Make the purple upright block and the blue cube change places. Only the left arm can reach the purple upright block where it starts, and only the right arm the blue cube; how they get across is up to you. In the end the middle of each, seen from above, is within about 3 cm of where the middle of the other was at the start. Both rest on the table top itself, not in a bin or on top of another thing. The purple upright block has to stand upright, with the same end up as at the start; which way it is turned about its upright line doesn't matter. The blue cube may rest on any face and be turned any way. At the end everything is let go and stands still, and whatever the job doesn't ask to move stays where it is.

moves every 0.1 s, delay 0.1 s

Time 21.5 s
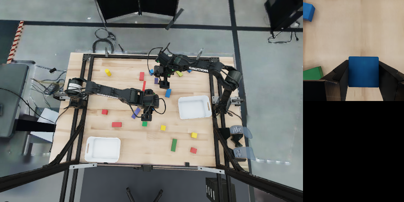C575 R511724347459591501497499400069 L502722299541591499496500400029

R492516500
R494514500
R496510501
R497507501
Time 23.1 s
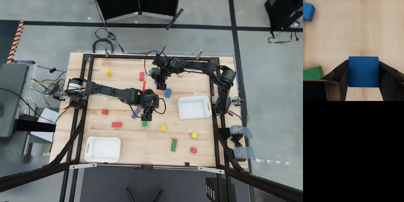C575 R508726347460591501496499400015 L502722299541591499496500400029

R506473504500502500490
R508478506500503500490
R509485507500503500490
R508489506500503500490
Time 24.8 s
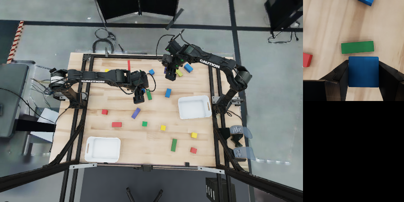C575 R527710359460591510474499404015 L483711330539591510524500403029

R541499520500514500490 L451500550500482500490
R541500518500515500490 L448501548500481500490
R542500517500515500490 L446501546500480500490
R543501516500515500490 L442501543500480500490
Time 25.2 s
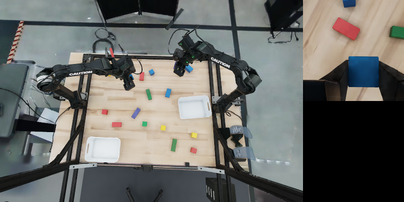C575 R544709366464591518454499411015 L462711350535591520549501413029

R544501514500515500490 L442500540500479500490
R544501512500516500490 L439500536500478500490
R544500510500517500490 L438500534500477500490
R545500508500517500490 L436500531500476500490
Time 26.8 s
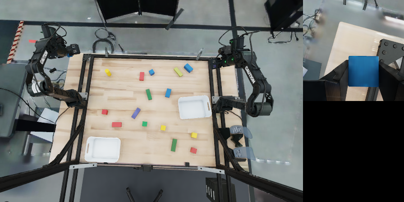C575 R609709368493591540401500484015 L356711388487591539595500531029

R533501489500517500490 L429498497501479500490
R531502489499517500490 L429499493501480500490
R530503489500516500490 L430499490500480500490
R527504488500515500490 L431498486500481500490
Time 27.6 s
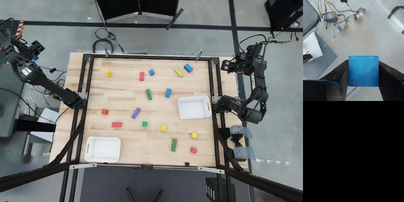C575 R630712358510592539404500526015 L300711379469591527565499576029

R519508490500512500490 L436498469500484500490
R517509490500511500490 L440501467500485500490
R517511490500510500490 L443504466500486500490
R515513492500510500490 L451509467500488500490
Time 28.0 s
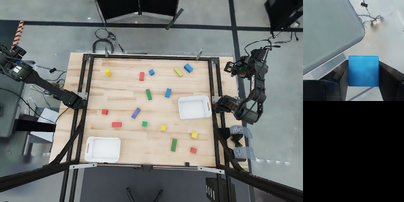C575 R637716354516592536409500542015 L275712367464591520548500588030

R513515492500509500490 L455512468500489500490
R510517494500507500490 L463520472500491500490
R508518495500505500490 L469524476500493501490
R504517497 L478528483500495500490
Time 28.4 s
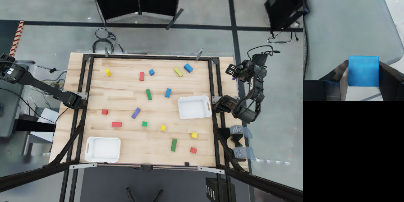C575 R641721352520592535413500550015 L261718356462591516537500593030

R502516498 L483530487500496500490
R501514500 L491529493
R501512500 L495526496
R500510500 L498522499
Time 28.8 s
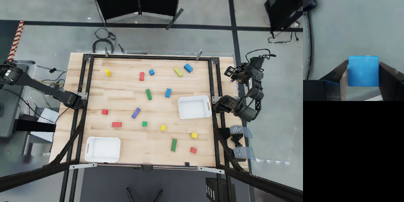C575 R642728351521591535414500551015 L255731352461591514533500594030

R500509500 L498518500
R500506500 L499513501
R500504500 L500509501
R500503499 L500505500
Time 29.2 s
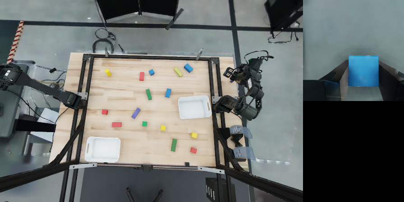C575 R642730351521591535414500551015 L255737352461591514533500594030

R500502499 L500502500
R500502499
R499502499
R499501499
R499502499
R499502499
R500501499
R499502498499501501526 L500500500500500500526
R499502499500501501526 L500499501500500500526
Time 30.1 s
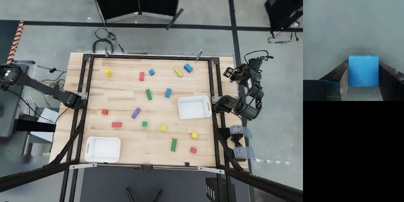C575 R642730352521591535414500551016 L255737352461591514533500594030

R500502499500500500521 L500500500500500500522
R500500500500500500505 L500500500500500500505
hold
hold
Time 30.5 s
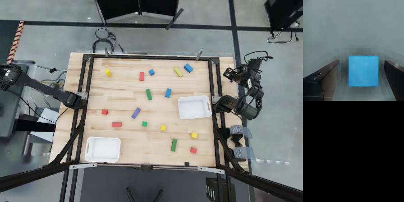C575 R642731351521592534414500552039 L255737352461591514533500594054

hold
R498491496500500500508 L504491499
R496482493500500500508 L508482497
R494470489500500500513 L513471495500500500508
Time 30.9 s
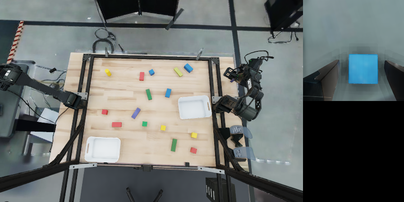C575 R641728350521592534414500552046 L256734351461591514533500594054

R492462485500500500509 L516462494500500500508
R492461486500500500513 L516462495500500500509
R492465488500500500509 L514465496500500500505
R495473492500500500513 L510474497500500500507
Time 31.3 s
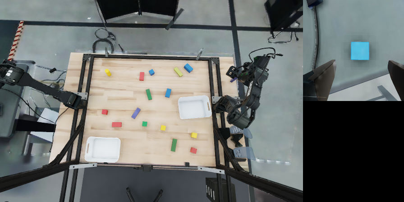C575 R638713345521592534414500552061 L262720349461591514533500594065

R497480494500500500509 L507480498500500500505
R498491497500500500505 L503490499
R500497499 L501497499
hold
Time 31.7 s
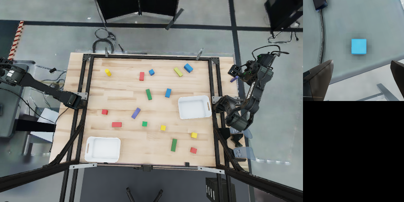C575 R638708344521592534414500552069 L263714349461591514533500594069

hold
hold
hold
hold
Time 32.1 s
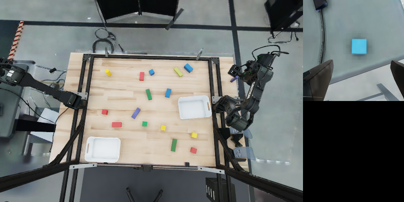C575 R638708344521592534414500552069 L264714349461591514533500594069

hold
hold
hold
hold
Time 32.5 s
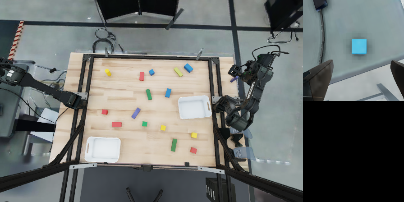C575 R638708344521592534414500552069 L264714349461591514533500594069

hold
hold
hold
hold
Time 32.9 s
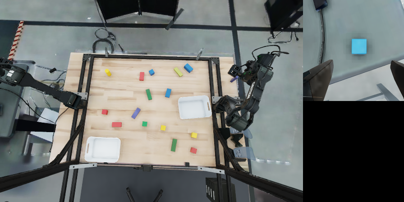C575 R638708344521592534414500552069 L264714349461591514533500594069

done
